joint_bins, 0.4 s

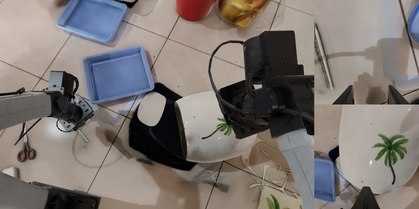R joints 15 91 88 -74 1 72, 317 -150 326, 22 5 -97, -82 -53 -21, 0. L joints 11 106 41 -22 6 -43, 268 268 71, 9 -8 -99, 81 -58 12, 35. Camera 158 -16 773, 29 7 -95, 22 -98 0

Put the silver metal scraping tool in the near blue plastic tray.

128 128 129 128 128 128 0 139 134 129 130 126 139 92
